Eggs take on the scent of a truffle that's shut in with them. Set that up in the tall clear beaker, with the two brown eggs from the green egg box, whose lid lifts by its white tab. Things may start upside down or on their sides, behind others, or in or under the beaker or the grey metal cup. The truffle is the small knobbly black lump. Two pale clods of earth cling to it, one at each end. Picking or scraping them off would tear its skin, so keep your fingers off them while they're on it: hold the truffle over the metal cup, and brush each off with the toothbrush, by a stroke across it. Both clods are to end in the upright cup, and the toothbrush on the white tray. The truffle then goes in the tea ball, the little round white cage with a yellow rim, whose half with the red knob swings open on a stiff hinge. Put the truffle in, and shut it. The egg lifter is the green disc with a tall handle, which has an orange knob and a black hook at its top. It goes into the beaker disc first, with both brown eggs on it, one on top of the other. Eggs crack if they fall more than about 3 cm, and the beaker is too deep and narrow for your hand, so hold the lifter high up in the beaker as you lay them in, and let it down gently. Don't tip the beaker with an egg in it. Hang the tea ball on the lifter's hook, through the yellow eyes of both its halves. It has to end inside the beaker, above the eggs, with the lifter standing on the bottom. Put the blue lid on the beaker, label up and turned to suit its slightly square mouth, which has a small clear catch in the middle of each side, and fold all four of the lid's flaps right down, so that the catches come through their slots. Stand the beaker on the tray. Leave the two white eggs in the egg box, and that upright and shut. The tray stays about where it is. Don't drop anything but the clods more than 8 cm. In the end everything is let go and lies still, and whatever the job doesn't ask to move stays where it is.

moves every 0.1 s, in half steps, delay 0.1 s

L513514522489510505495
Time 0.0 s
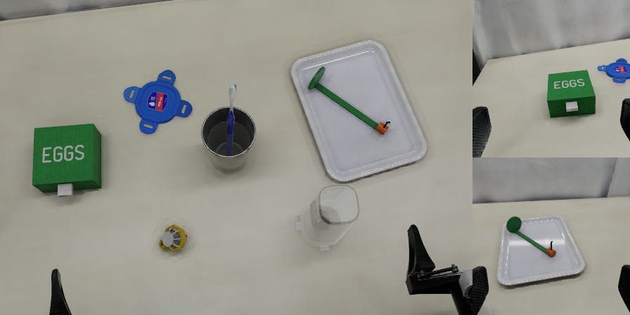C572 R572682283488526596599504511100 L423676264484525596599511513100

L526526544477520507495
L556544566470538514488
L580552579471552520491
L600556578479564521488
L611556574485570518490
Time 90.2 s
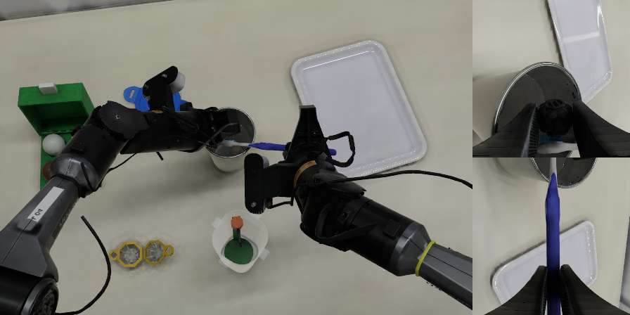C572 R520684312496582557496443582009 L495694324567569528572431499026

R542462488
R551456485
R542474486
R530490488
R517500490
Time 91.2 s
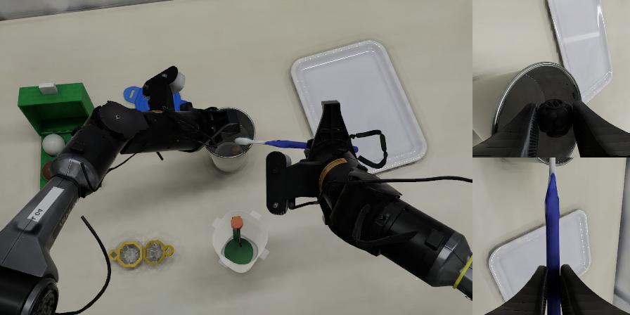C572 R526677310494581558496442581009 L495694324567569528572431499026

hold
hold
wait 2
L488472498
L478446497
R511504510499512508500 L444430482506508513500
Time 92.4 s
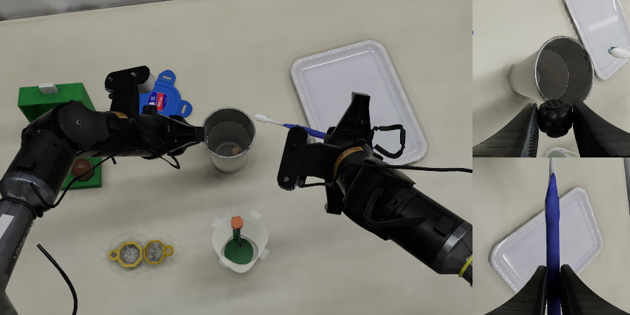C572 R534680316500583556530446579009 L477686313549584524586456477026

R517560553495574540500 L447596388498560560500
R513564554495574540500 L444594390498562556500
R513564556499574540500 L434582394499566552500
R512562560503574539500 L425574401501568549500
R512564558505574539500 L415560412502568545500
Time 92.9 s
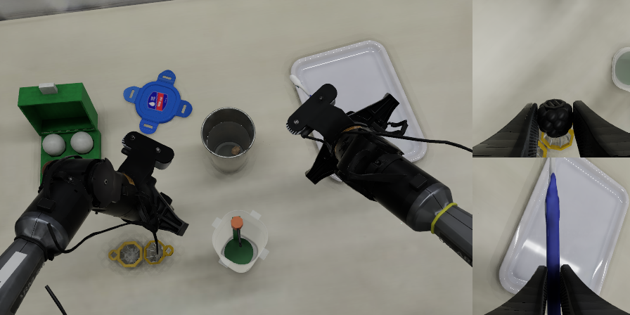C572 R540693323508586550574461555009 L466703291523597506581485443026

R514564560507572537500 L410550417501566540500
R516564559511572540500 L435554445500548526500
R519562557513572540500 L460562470502530516500
R519560553515570540500 L483560492503514506500
R519558551515568540500 L492558499
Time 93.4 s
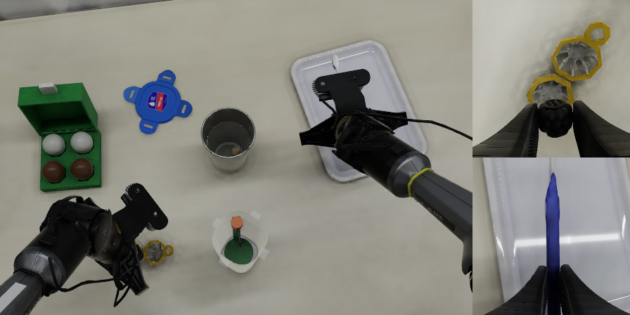C572 R546708333514587547599484501009 L452715277503600502557500418026

R511562540512550532500 L496538499
R504566529511532524500 L498522500
R497560520506514513500 L498510498
R495554509503504506500 L496508497
R493544505 L497508495
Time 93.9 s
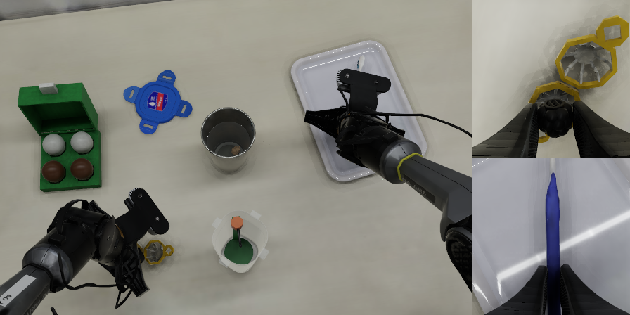C572 R549719338513586549597499475009 L452719278503600503556501417026

R494538503 L499508496
R494526503 L499508496
R494516501 L498504498
R496510501
R496508501
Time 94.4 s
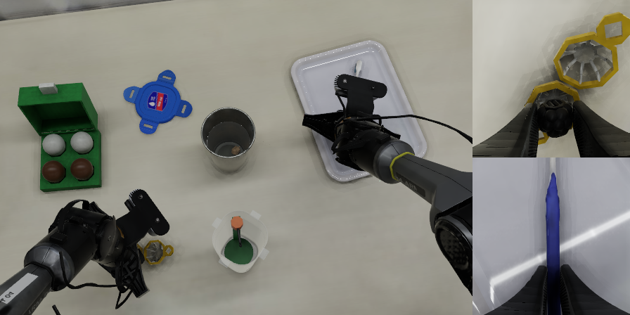C572 R548724338513586549597500475009 L452720277503600502556500417026

R496508501
R496508499
R496508499
R498504500
hold
hold
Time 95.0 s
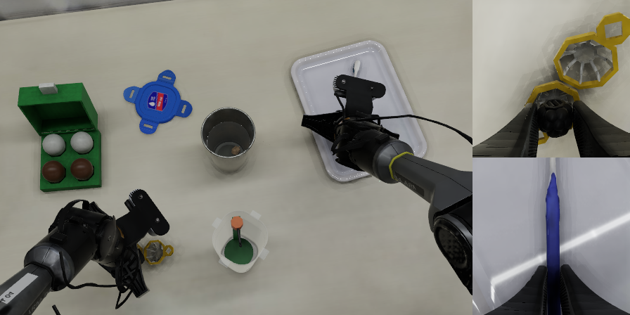C572 R548724338512586549597500476009 L452720277503600502556500417026

hold
hold
R500502500500498500517 L500500500498500500514
R500502498500498500517 L500500500498500500512
R500502500500500500511 L500500500500500500507
hold
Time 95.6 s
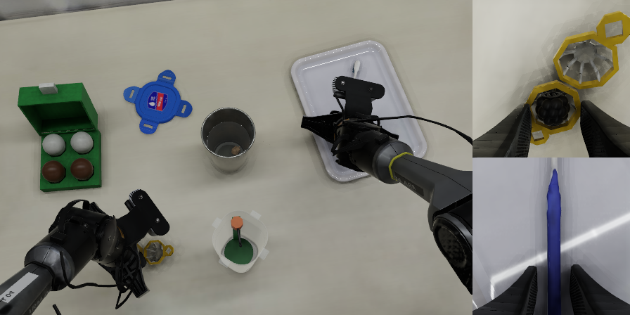C572 R548725338512586549597500477025 L452720277503600502556500417038

R499484494 L500484500
R498472488 L500470498
R494460481 L500456500
R493454477 L500448502
R496466481 L498462502498484498500
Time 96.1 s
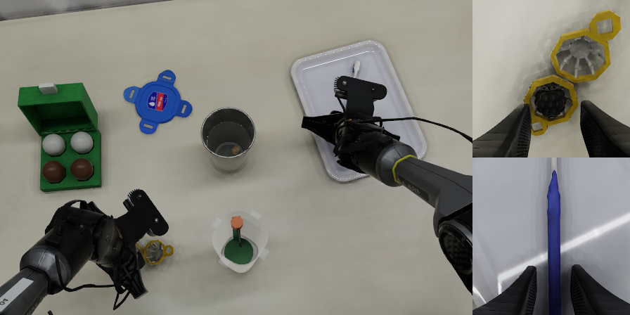C572 R547721336511586550597502476026 L452716277503600502555500417038

R500480488 L494480499495466495500
R501488492 L491492495489444490505
R501492494 L491496493487430488505
R501490494 L493498489484422488507
R501490494 L496500487482418487505
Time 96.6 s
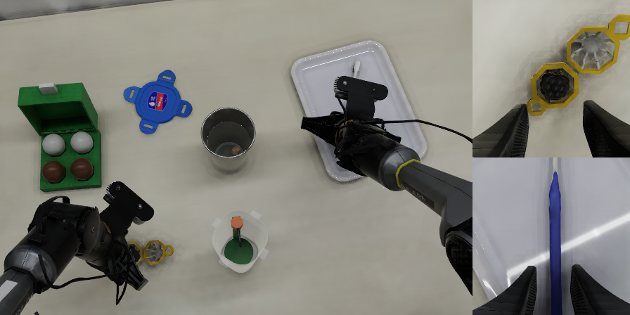C572 R547719335511586549597501476026 L449714276507600498580493440044

R501492496 L496502485480416487506
R500496498 L496504485478416487500
L498504484476418487506
L498504482474418486505
L500502484474418486506
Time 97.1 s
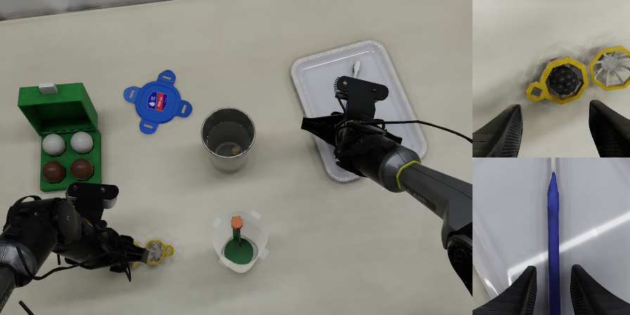C572 R547718335512586549597501476026 L448714275517598493598482488052

L502502486474418486505
L504500488474418486506
L503500490472418484500
L503498494472420484505
L505496497470420484500
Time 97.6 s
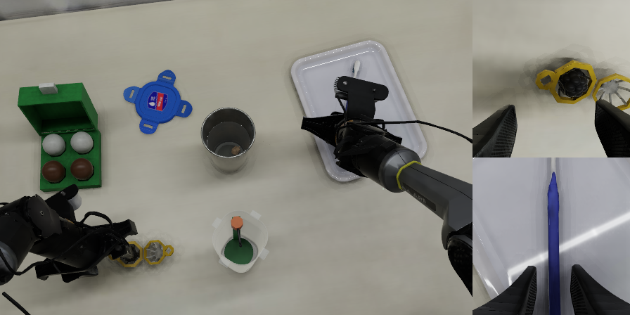C572 R547718335512586549597501476026 L446715275530595491586477545060

L504494499470420484500
L504494499470420482500
L504492501468420482500
L504492503468422482500
L503490506468422480500
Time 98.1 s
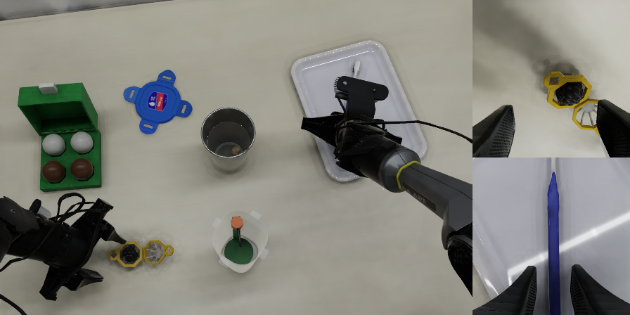C572 R547718335512586549597501476026 L445714276543590494547483586063

L503490508469422478500
L505492505476446483500
L508494499485472490500
L509496495493490493500
L507498495497496495500
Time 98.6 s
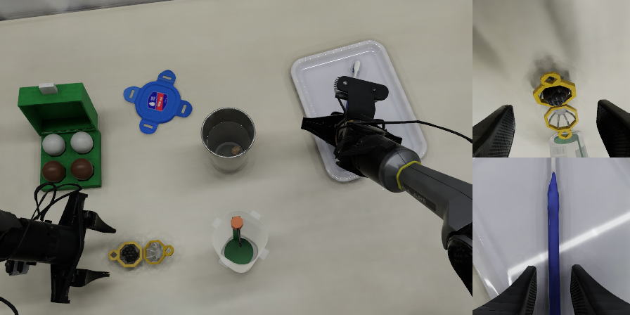C572 R547718335512586549597501476026 L444713278552585500510493599063

L507498495497498495500
L507498495
L507498495
L505500497
hold
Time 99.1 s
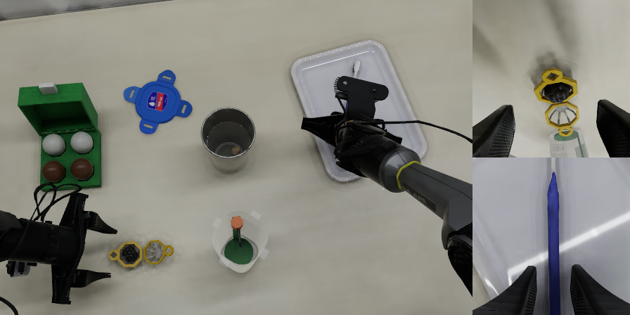C572 R547718335512586549597501476026 L445712277553585500509494599063

hold
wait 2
L497498504494484497500
R502500500 L497496508489470492500
L497496506491474493500
L499496504495486495500
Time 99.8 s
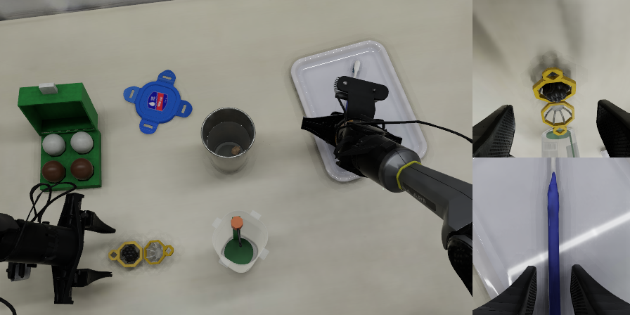C572 R547718335512586549597501476026 L445712278556583502498499600063

hold
hold
hold
hold
L510516501
L520534503
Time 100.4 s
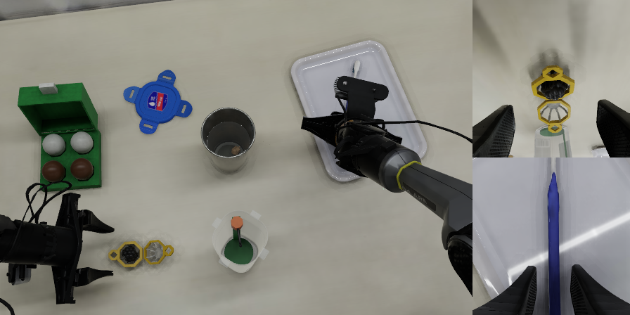C572 R547718335512586549597501476026 L445712278557582502495500600063

L530548504
L533556507
R488476502502492498500 L529550506
R475452507504486499500 L525546507
R452418510505474497494 L513528506
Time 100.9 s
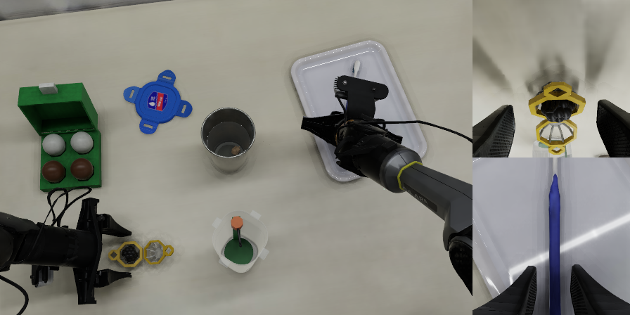C572 R546717335511586550598500478026 L451721278558582502495502600063

R434394511504464499494 L505516505
R415386503502454498493 L500508502
R406390491500448500500 L498506500
R394402480496438501494 L498504500502502502494
R386410474494432503500 L496502499502502502494
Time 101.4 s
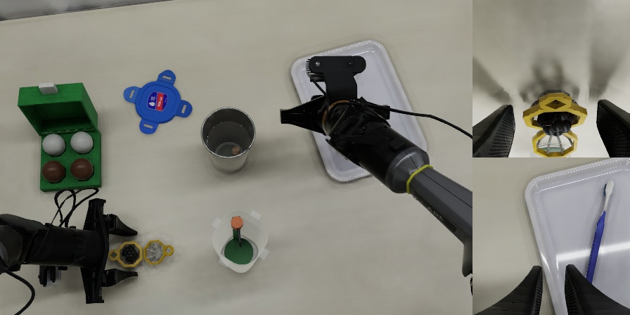C572 R532697335497585553600499506016 L453723278558582503494501600062

R377424467495426503494 L498502500502500502488
R372434462495422505500 L498500500502500502488
R370448460497420506500 L498500500502500502488
R370458458499418506500 L498500502502500500488
R371480456501418506500 L500500502502502500488
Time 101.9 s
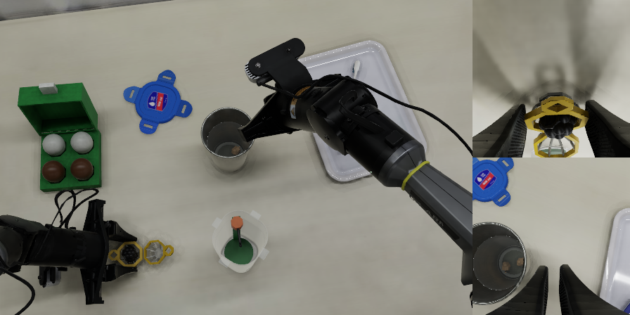C572 R508682329470586541583503555008 L452724278557582503494501600044

R373490455503418506500 L500498502502500500488
R375500453505418507495 L498478502500500500494
R377508451507418509495 L497456504500500500494
R380520447509418509500 L485448524504490488494
R383528444509420509500 L471448547507482475504
